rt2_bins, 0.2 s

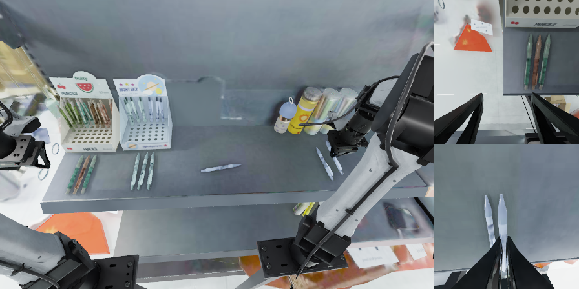R 280 -470 31, 5 -3 -100, -3 -100 3, 9. L 256 415 104, 16 0 -99, -2 -100 0, 69. Camera -84 -1 565, 62 -11 -77, -11 -99 5

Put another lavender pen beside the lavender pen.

0 128 128 126 128 128 128 255 128 128 128 128 128 128 73
